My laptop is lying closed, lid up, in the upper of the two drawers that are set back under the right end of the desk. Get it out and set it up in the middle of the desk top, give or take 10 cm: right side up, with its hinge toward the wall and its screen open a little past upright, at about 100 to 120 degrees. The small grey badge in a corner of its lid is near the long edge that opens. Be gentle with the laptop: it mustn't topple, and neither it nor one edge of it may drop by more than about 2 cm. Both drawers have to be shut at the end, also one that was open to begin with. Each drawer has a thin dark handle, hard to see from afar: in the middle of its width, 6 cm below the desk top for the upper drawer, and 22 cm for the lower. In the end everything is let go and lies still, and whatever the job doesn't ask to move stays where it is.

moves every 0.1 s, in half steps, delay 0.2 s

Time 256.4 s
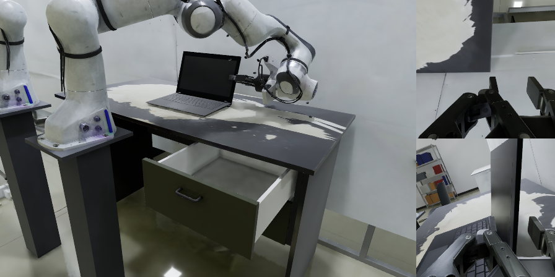C523 R527558552418500557554533577049e491498474 L348492607528587540418499558040e273448476

R497504500501500499512
hold
hold
hold
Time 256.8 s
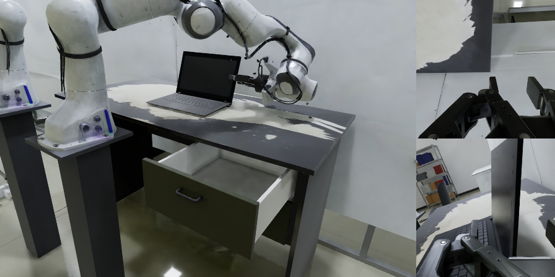C523 R527558552418500557554533578080e491499474 L348492607528587540418499558040e273448476

hold
hold
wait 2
R503496491
R510492481
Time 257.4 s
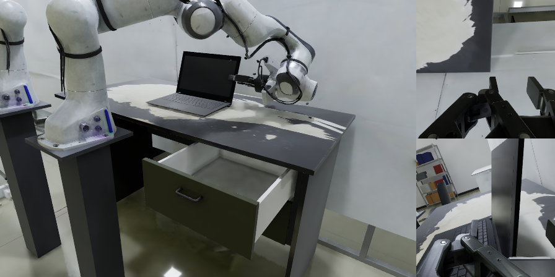C523 R527558552418500557554532578080e491499473 L348492607528587540418499558040e273448476

R519484466
R528476449
R530466429498502493500
R529460416497504486500
R520460422497504483500
